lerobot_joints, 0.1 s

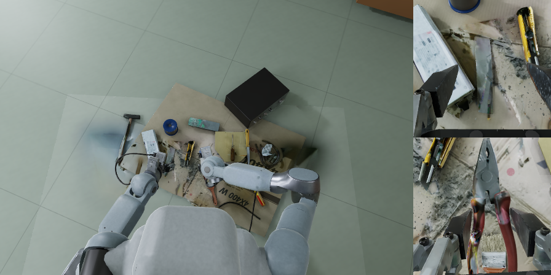R joints -13 65 -67 86 109 -23 53, 415 -16 79, 26 9 -96, 31 -95 -1, 43. L joints 75 -62 -11 -104 -33 42 -16, 427 180 129, 59 -14 -79, -21 -98 1, 71. Camera 55 -20 1461, 35 1 -94, 5 -100 1
{"right_j1.pos": -12.9, "right_j2.pos": 65.4, "right_j3.pos": -67.3, "right_j4.pos": 86.5, "right_j5.pos": 108.7, "right_j6.pos": -23.3, "right_j7.pos": 53.4, "right_grip.pos": 42, "left_j1.pos": 75.5, "left_j2.pos": -62.5, "left_j3.pos": -10.5, "left_j4.pos": -104.4, "left_j5.pos": -33.4, "left_j6.pos": 42.4, "left_j7.pos": -16.4, "left_grip.pos": 70}

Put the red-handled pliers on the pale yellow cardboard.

{"right_j1.pos": -11.7, "right_j2.pos": 63.1, "right_j3.pos": -66.9, "right_j4.pos": 84.9, "right_j5.pos": 108.3, "right_j6.pos": -23.5, "right_j7.pos": 50.7, "right_grip.pos": 0, "left_j1.pos": 65.4, "left_j2.pos": -60.8, "left_j3.pos": 0.1, "left_j4.pos": -99.3, "left_j5.pos": -44.0, "left_j6.pos": 42.6, "left_j7.pos": -25.8, "left_grip.pos": 62}
